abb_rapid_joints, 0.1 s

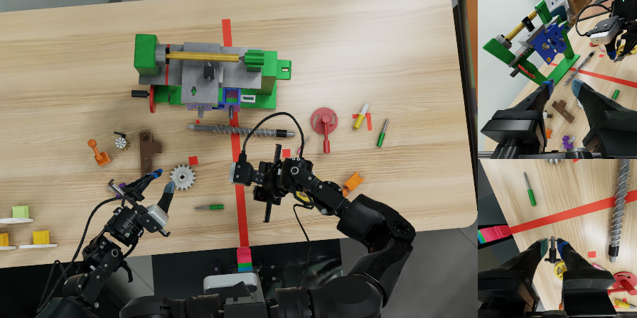R joints 32 32 -65 84 43 29 -57, 225 -46 67, -5 35 -94, 96 -25 -15, 14. L joints 24 -63 23 104 -10 0 -23, 256 144 195, 72 -63 -29, -68 -55 -48, 31. Camera 175 0 1470, 8 -1 -100, -9 -100 0
T_ROB_R: MoveAbsJ [32.0,31.8,-65.4,83.7,43.4,29.2,-57.0], vmax, fine, tool0;
T_ROB_R: g_MoveTo 13.9;
T_ROB_L: MoveAbsJ [23.6,-63.4,22.9,103.5,-10.2,-0.2,-22.7], vmax, fine, tool0;
T_ROB_L: g_MoveTo 30.8;

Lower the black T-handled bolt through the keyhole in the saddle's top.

T_ROB_R: MoveAbsJ [33.7,32.8,-64.2,82.8,49.8,24.2,-58.4], vmax, fine, tool0;
T_ROB_R: g_MoveTo 0.0;
T_ROB_L: MoveAbsJ [19.0,-59.2,27.3,104.3,1.5,1.8,-18.8], vmax, fine, tool0;
T_ROB_L: g_MoveTo 30.4;
